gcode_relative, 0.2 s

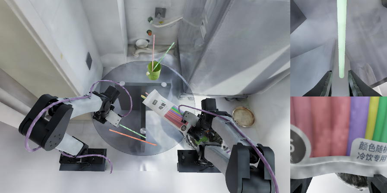R 142 -266 22, 9 11 -99, 81 -59 1, 70. L 210 208 16, 12 17 -98, -90 44 -3, 19. Camera -97 2 859, 45 -1 -89, 1 -100 2

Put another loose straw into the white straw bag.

T1 G91 G1 X0.0 Y0.0 Z0.0 A0.0 B0.0 C0.0 S70.2
T2 G91 G1 X0.6 Y-0.6 Z0.4 A-0.2 B0.0 C0.0 S11.4
